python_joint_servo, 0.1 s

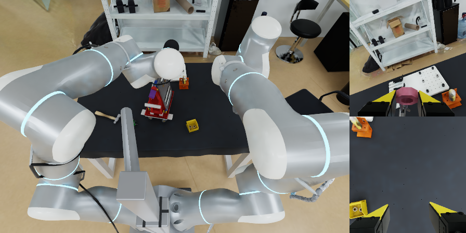R joints 102 -51 -93 126 10 37 -12, 519 -329 251, 17 3 -99, 19 -98 0, 48. L joints 88 69 -113 110 25 70 -38, 648 -3 320, 79 7 -61, -15 -94 -30, 25. Camera -115 -42 965, 55 -1 -84, 1 -100 2
right.servo_j([1.779, -0.884, -1.629, 2.204, 0.171, 0.644, -0.207])
right.gripper.move(0.048)
left.servo_j([1.543, 1.196, -1.970, 1.916, 0.439, 1.225, -0.661])
left.gripper.move(0.025)

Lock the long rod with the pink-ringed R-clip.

left.servo_j([1.536, 1.189, -1.970, 1.907, 0.435, 1.218, -0.656])
left.gripper.move(0.000)
